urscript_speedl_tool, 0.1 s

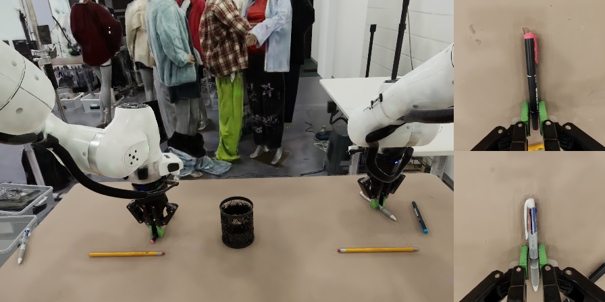R 390 541 757, -1 100 0, 96 1 27, 11. L -214 541 679, 0 100 0, 97 0 -23, 10. Camera 555, -3 43 90, 100 6 0

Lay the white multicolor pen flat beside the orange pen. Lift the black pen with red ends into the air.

speedl(in_tool([0.000, -0.001, -0.030, 0.00, 0.00, 0.00]), a=5) # right
rq_move(254) # right
speedl(in_tool([0.000, 0.002, -0.031, 0.01, 0.02, 0.00]), a=5) # left
rq_move(255) # left
